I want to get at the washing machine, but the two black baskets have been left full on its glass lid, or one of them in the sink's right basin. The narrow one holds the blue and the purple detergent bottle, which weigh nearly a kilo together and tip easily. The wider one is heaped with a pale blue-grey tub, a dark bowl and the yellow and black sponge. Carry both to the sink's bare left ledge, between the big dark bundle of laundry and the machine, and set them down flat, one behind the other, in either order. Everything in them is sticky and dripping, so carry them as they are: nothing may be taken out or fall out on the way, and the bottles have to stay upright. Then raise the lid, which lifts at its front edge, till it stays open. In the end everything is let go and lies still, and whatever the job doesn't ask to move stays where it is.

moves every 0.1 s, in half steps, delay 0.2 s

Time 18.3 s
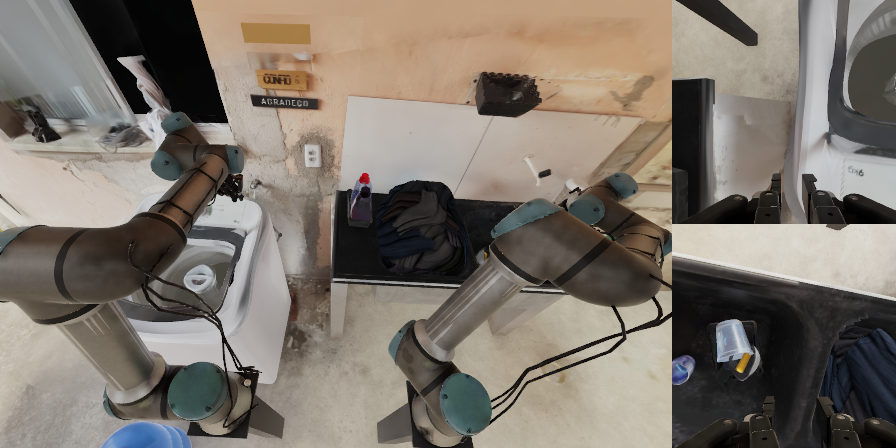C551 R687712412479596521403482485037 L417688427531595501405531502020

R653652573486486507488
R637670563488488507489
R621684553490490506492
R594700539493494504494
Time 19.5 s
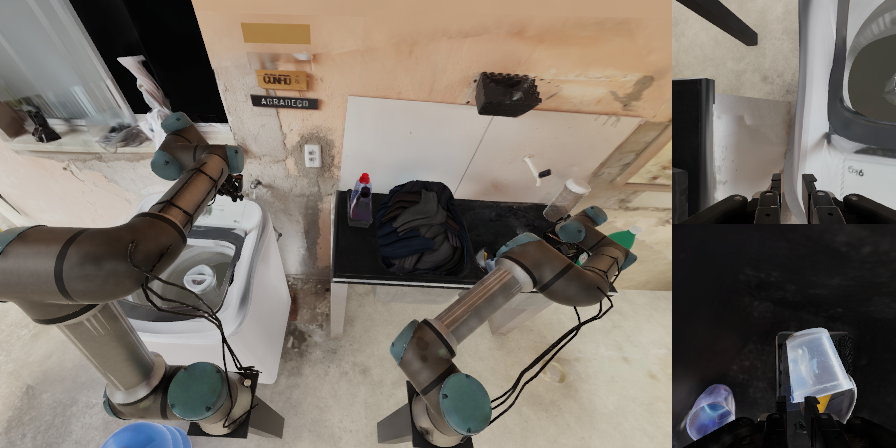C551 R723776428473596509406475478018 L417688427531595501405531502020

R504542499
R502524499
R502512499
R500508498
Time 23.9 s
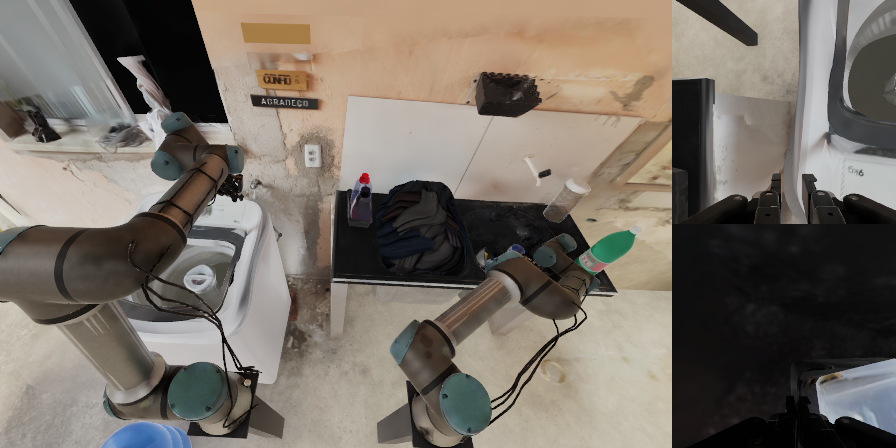C551 R718814426468594509407470479004 L417688427531595501405531502020

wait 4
R498490500
R498480500
R498450500501500496497
R500418502499500494497
R500382500500500490497
R498358500501500488497
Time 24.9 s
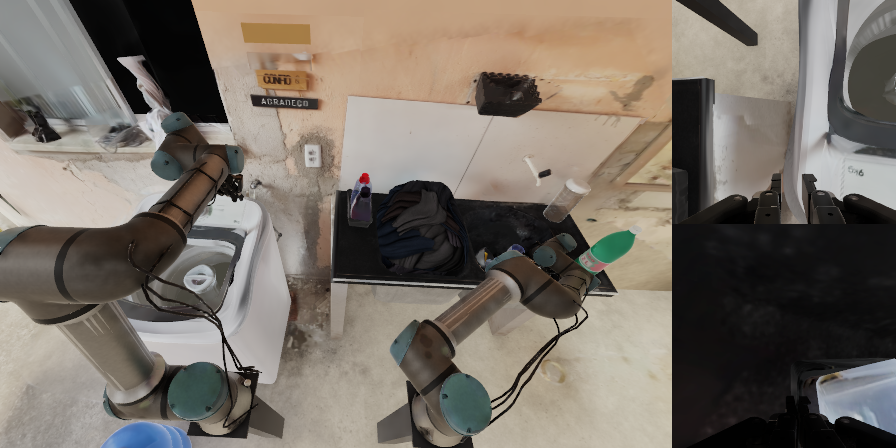C551 R717814426468594508407470480004 L417688427531595501405531502020

R498334491500504490497
R496318483500508492497
R494300472499514496497
R494288466501518496497
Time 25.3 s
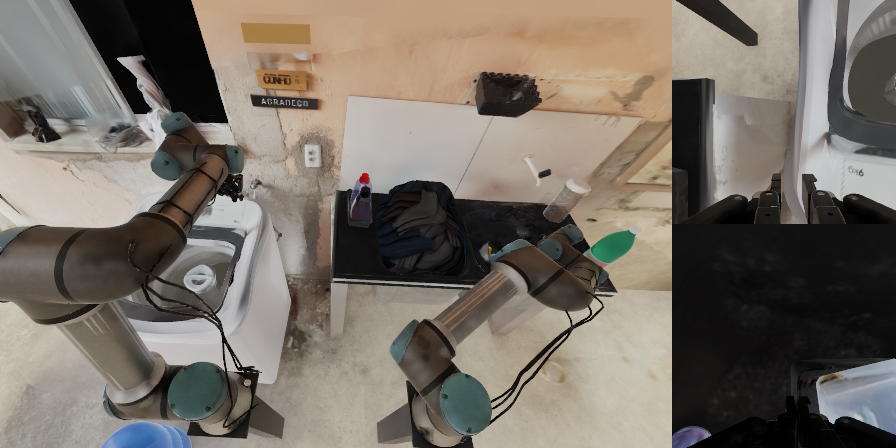C551 R717800426471595508406473480004 L417688427531595501405531502020

R490278456500520498497
R485274451500522498497
R467280441500538500497
R451290429500554500497
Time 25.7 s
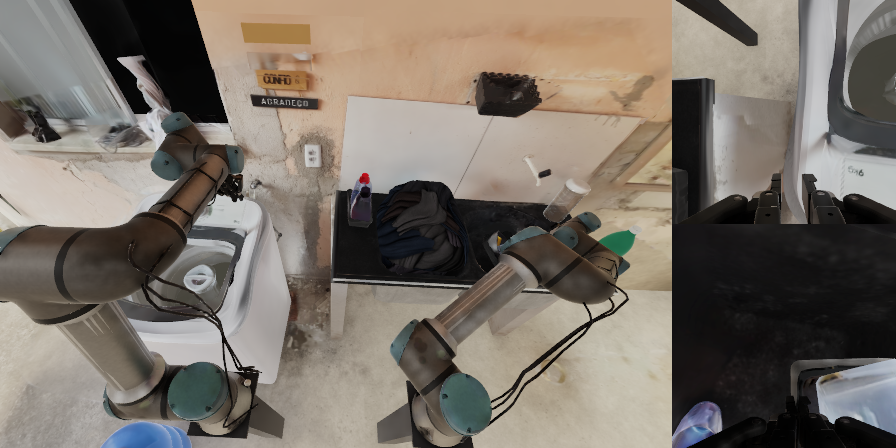C551 R716773422474596510404475486004 L417688427531595501405531502020

R429298419500570500497
R412306413500580500497
R397310412500588498497
R387314414502590499497
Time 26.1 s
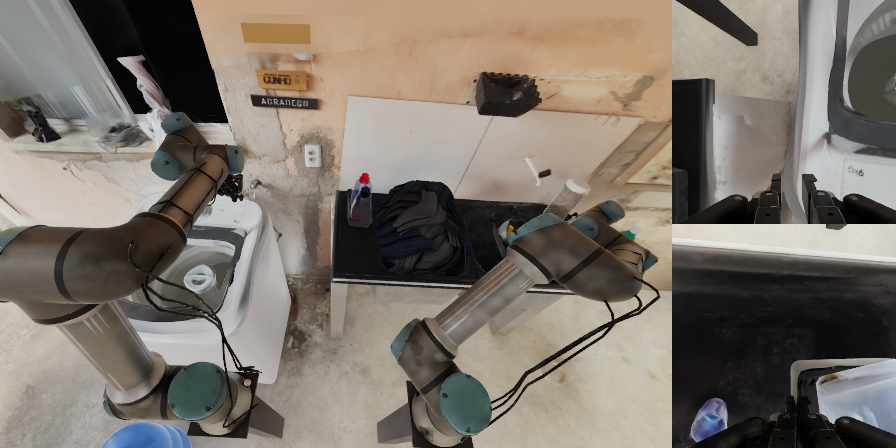C551 R711747415476596515403475506004 L417688427531595501405531502020

R375320419502592499497
R366328425502594500497
R351342434502594500497
R341354442500594500497
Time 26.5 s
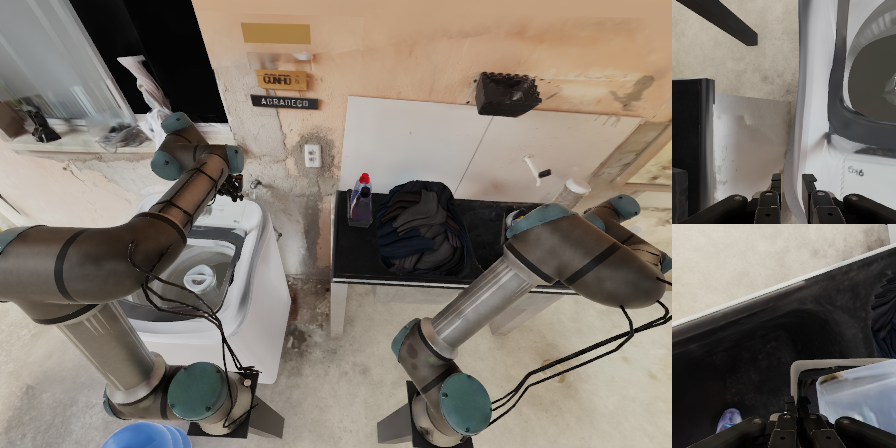C551 R698725405484596522412476541004 L417688427531595501405531502020

R323372456500594500496
R311384464500594500497
R292404478500594498497
R275418486502594499497
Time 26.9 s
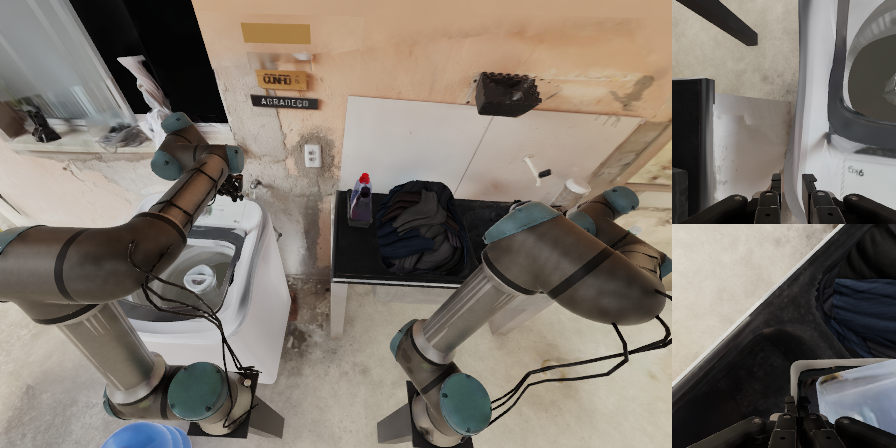C551 R679707398494596526435476572004 L417688427531595501405531502020

R257438500502592499497
R245456510502592499497
R234470522502592499497
R228482528502594499496
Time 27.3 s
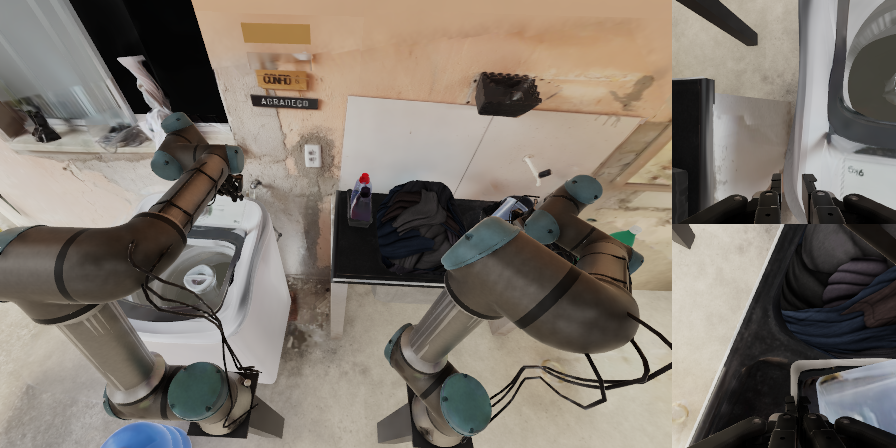C551 R652697396505596527467476591004 L417688427531595501405531502020

R226488536502594499497
R227492541502594499496
R230492547502594499497
R233494550500594498496
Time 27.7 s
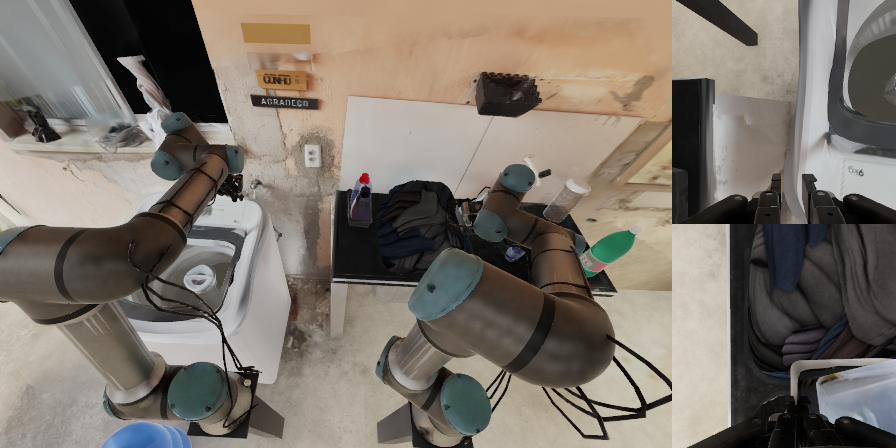C551 R624694400513596523500477597004 L417688427531595501405531502020

R240494558500594498496
R243494561500594498496
R249494564500594498496
R252494565502594499496
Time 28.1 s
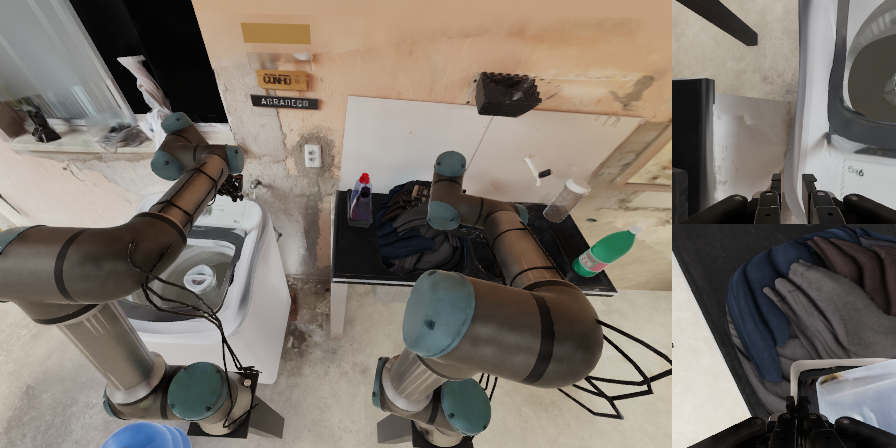C551 R588694407522596515542477588004 L417688427531595501405531502020

R258496566500594498496
R265496566500592498496
R273496566500592498496
R279498567500592498496
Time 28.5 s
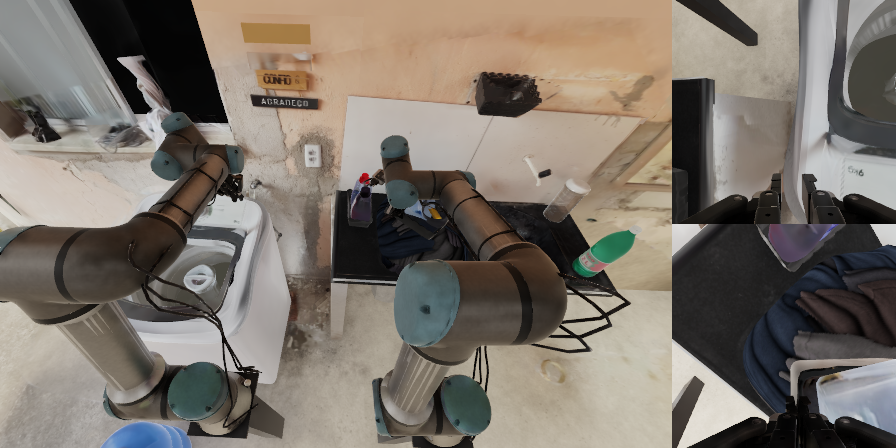C551 R558693415526596505572477565004 L417688427531595501405531502020

R296506565500594498497
R310514564500594498496
R337540556500586500496
R359564551500576500496
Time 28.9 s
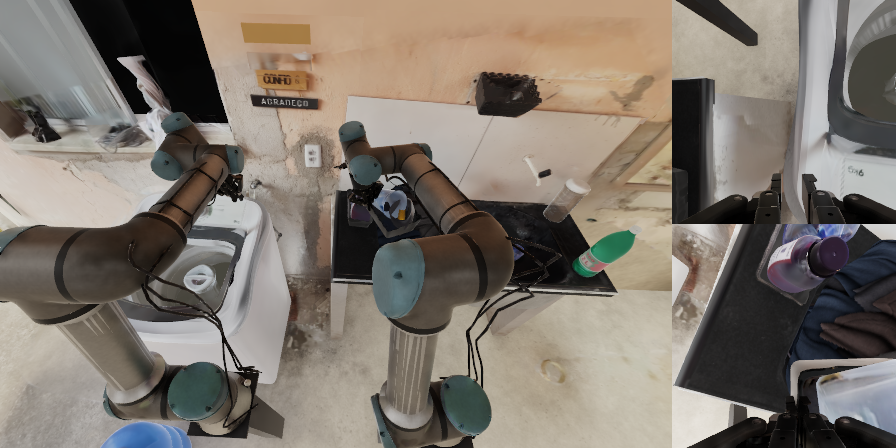C551 R534693422527596496590476537004 L417688427531595501405531502020

R393608536500554502496
R422642525501534504496
R455670516501520504496
R479688511501510506497
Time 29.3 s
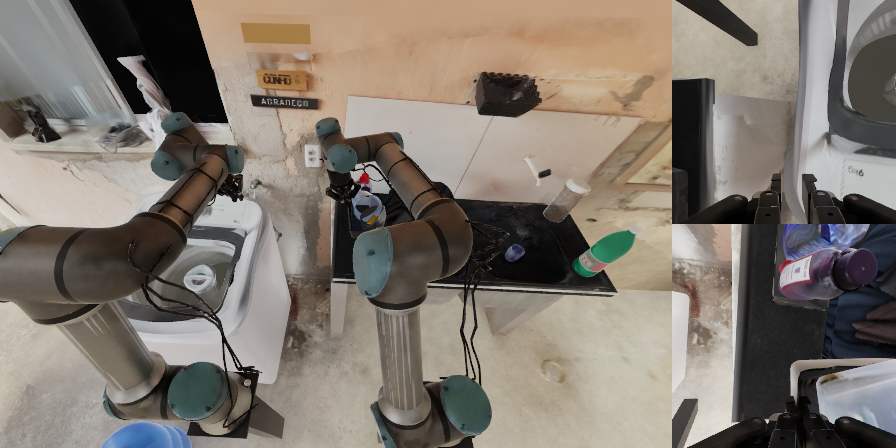C551 R514700430524596487597476502004 L417688427531595501405531502020

R497686505501504504496
R508676502
R518662500
R523650499
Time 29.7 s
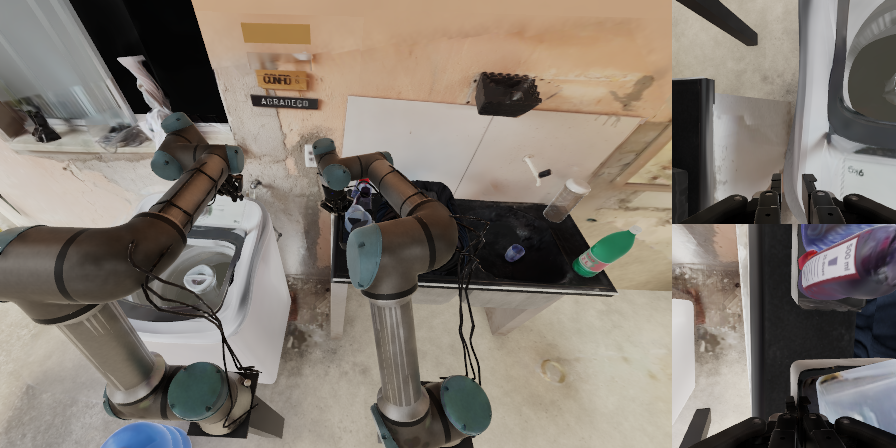C551 R509721431521597486598478496004 L417688427531595501405531502020

R523628499
R521610499
R517584498
R513564499
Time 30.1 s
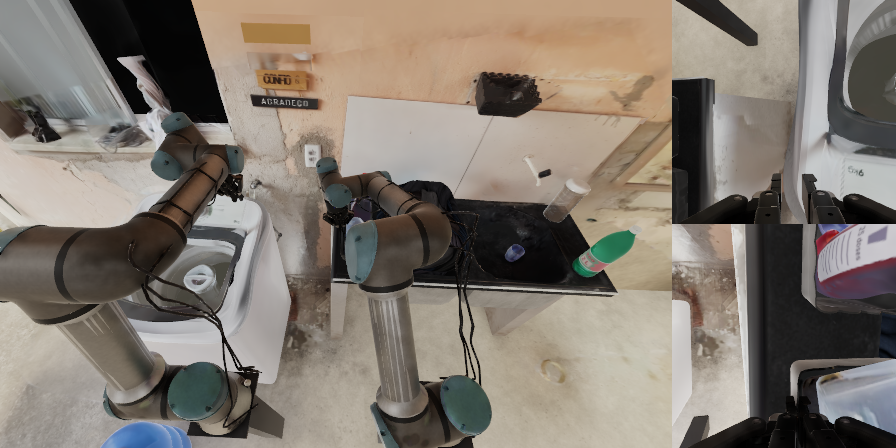C551 R511740432520597486598479496004 L417688427531595501405531502020

R508548500
R506538499
R504526499
R504518499
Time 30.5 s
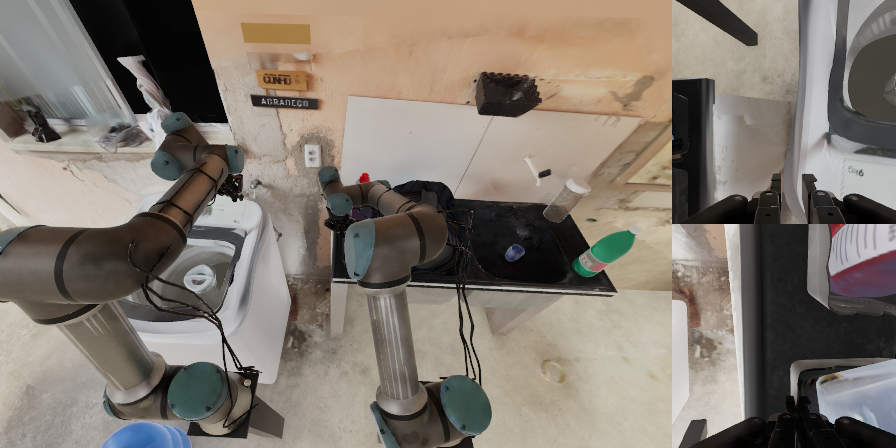C551 R513748431520597486598479496004 L417688427531595501405531502020

R504510499
R504506501
hold
hold
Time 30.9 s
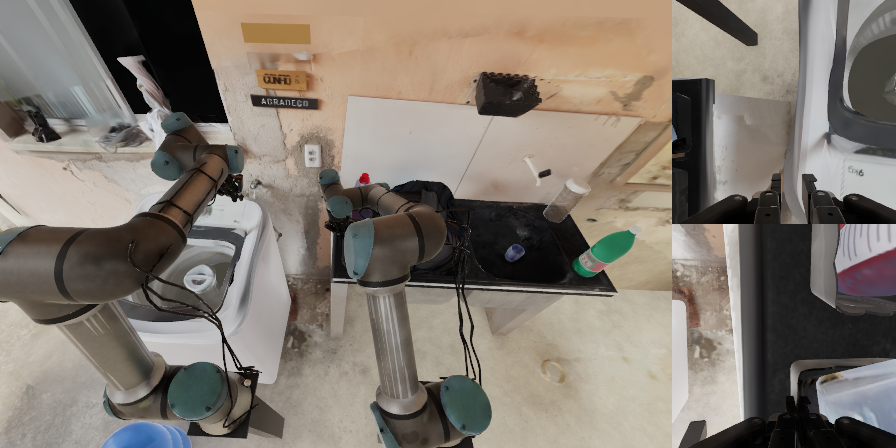C551 R513751431520597486598479496004 L417688427531595501405531502020

hold
hold
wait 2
R498496500500500502514
R498494500500500502510
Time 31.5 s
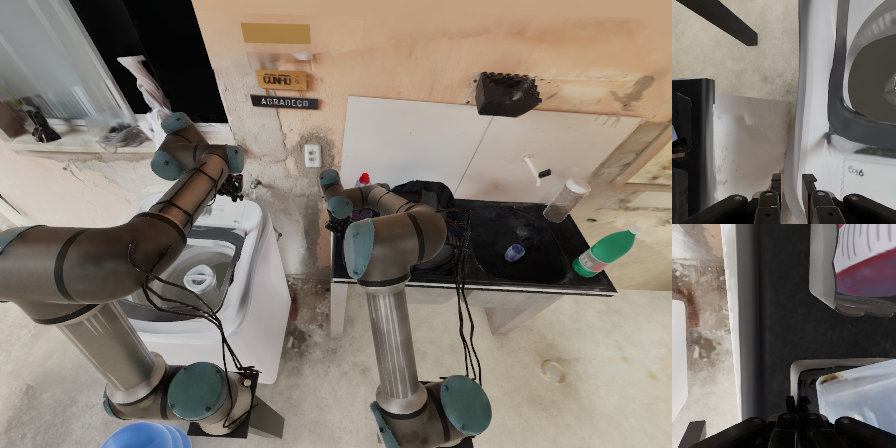C551 R513751431520597486598479496004 L417688427531595501405531502020

R498494500500500502510
R498494500500500502510
R500494502500500500507
R500494502
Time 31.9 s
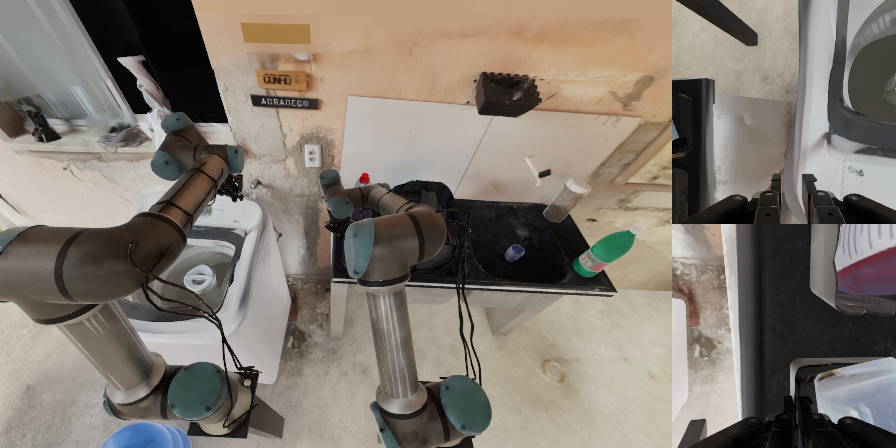C551 R513751431520597485598479496007 L417688427531595501405531502020

R500496502
hold
hold
R498490501
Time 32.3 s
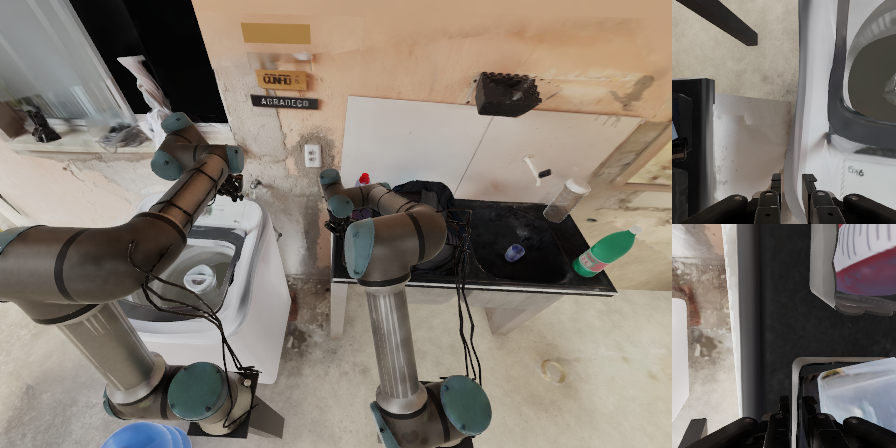C551 R513751431520597485598480496014 L417688427531595501405531502020

R495482503
R490456506
R483432510
R477404501
R471384491
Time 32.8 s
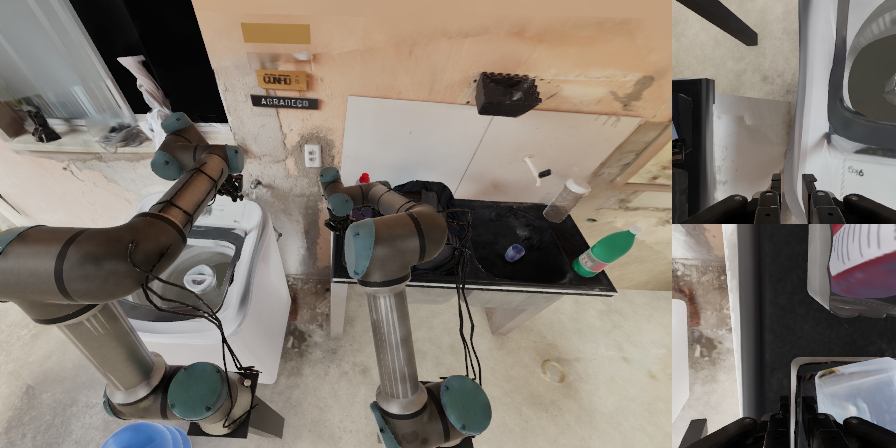C551 R513748432520597485598479496014 L417688427531595501405531502020

R462366460
R456354432
R450344408
R447340393
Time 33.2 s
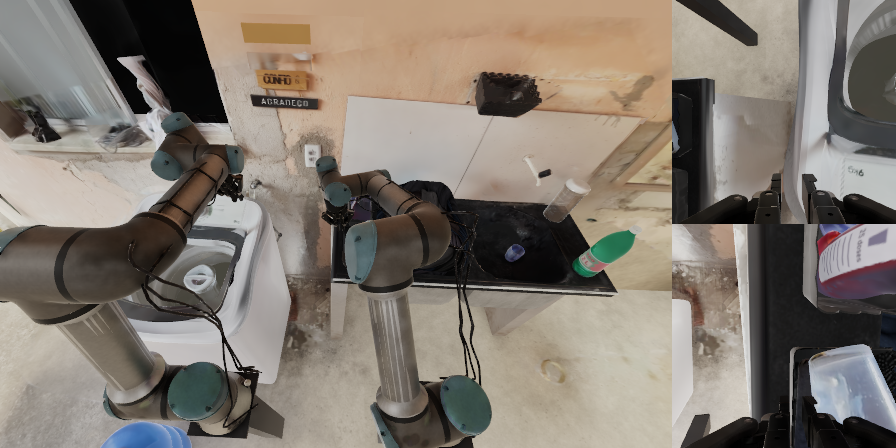C551 R510735431520597486598479496014 L417688427531595501405531502020

R447342385
R447344385
R453362394
R458378406
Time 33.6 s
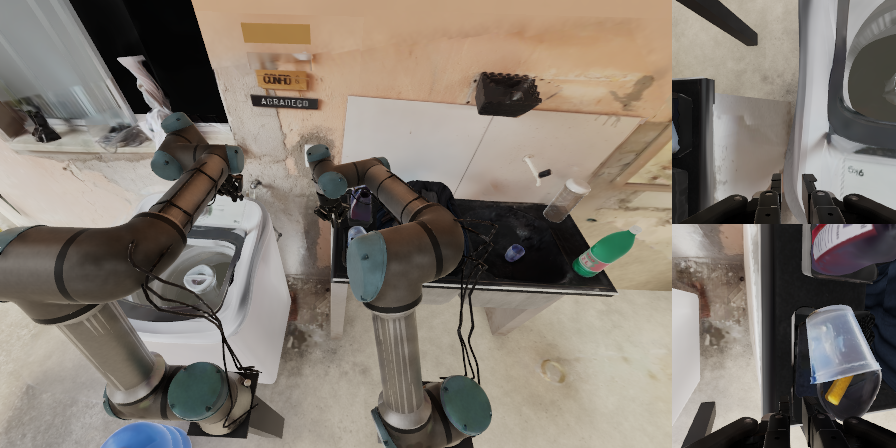C551 R505718421520597486598479496014 L417688427531595501405531502020

R468408427
R476432443
R484458463
R489476479
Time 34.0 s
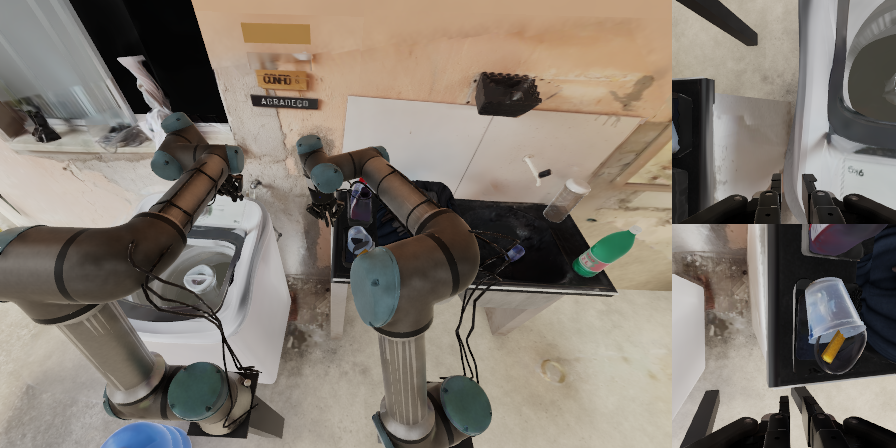C551 R499700408520597486598479496014 L417688427531595501405531502020

R493488488
R495494495
R497498497
hold
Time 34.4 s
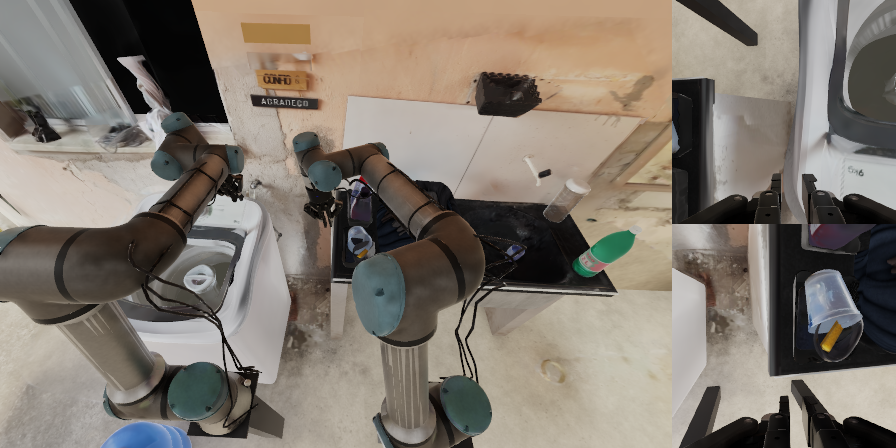C551 R497696405520597486598479496014 L417688427531595501405531502020

hold
L494502492503502503500
L487506487505506503500
L469514466512514509500
L453518448517522514500
L429530418526534522507
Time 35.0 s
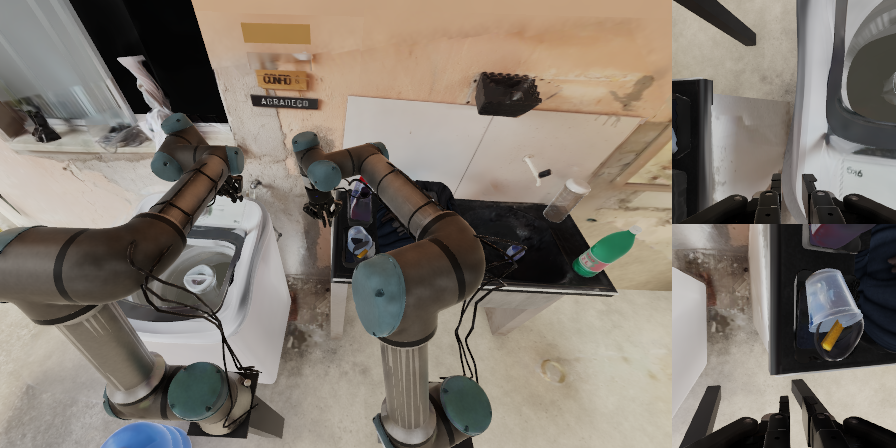C551 R497695405520597486598479496014 L417688427530595501405530503020

L408538394532544530507
L391548371539554536511
L377554358544560539511
L369558348546564542510
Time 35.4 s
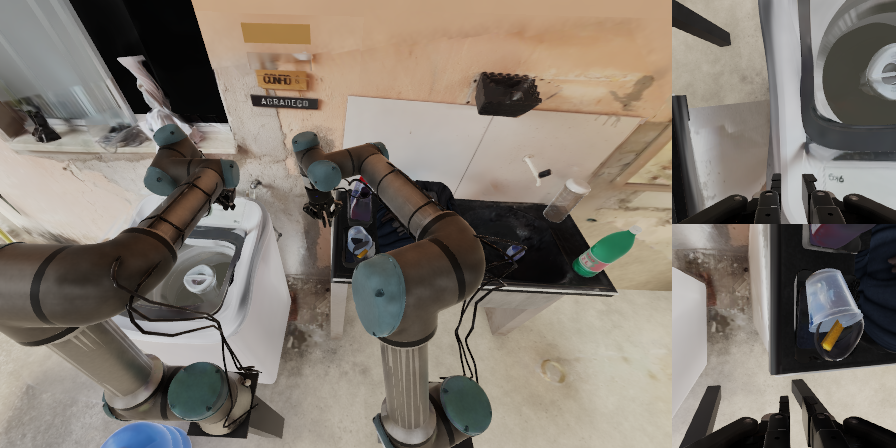C551 R497695405520597486598479496014 L411691420524597506404523515020

L364560343547566544509
L363560338549566544510
L362560338549566546509
L362560336549566546510
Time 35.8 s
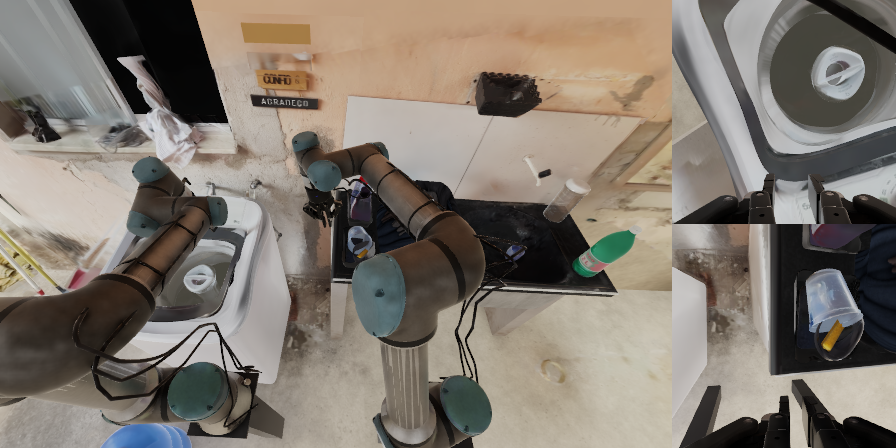C551 R497695405520597486598479496014 L396698403512597519409503542031

L364560336549566546509
L364560336549566546509
L366558335549566546509
L366558335549568546509
